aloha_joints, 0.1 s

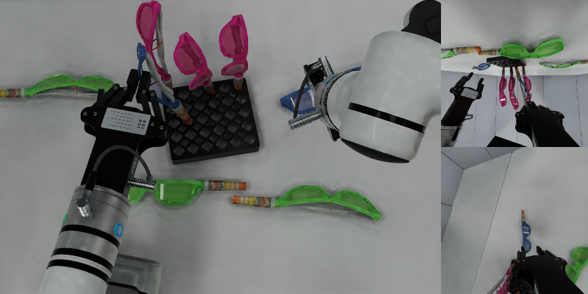R joints 58 111 -133 -57 25 62 139, 486 -109 65, 50 -6 -86, -84 -27 -47, 38. L joints -16 -129 -67 -34 -18 -44 -1, 493 96 139, 94 -33 -6, 33 94 -2, 6. Camera 105 61 788, 42 -6 -91, -13 -99 0
[-0.285, -2.255, -1.175, -0.595, -0.310, -0.763, -0.015, 0.09, 1.006, 1.939, -2.324, -0.989, 0.438, 1.087, 2.433, 0.59]

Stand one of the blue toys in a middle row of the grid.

[-0.328, -2.258, -1.133, -0.518, -0.387, -0.820, -0.003, 0.06, 1.006, 1.939, -2.324, -0.989, 0.439, 1.087, 2.433, 0.59]
